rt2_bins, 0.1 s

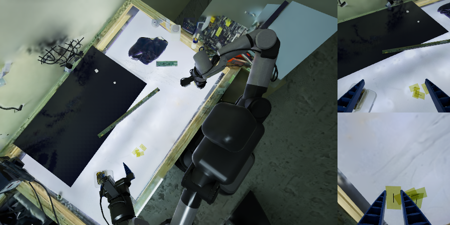R 281 -248 32, -1 0 -100, 88 -47 -1, 23. L 335 406 249, 73 -32 -60, -41 -91 -1, 101. Camera 225 126 1114, 8 -11 -99, -81 -59 0

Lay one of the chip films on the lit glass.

0 129 134 127 128 128 134 211 128 128 128 128 128 128 0
